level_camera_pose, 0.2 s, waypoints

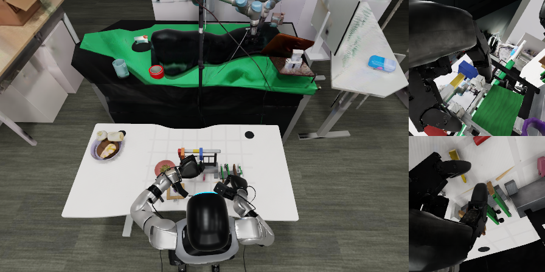R 106 1081 423, -45 89 6, 4 -5 100, 25, tips -8 72 127, 0 106 126, -44 50 62. L -63 971 504, 3 64 77, -100 1 4, 67, tips -18 -46 127, -20 -126 126, -52 -47 58. Camera 1138, -1 82 57, 100 1 0
R527770356455589506504495600025t500500500i500500500m500500500 L484743376503564577400501504067t500500500i500500500m500500500

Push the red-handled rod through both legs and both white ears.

R524773352452588503502498600022i500501500 L484743376503563577400501504023
